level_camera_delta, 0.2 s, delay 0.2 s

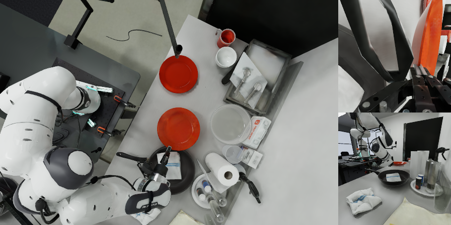R -1 946 -179, 34 54 77, 22 -84 49, 2. Camera 1080, 0 100 4, 100 0 0

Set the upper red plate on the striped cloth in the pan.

R481483448504510497498
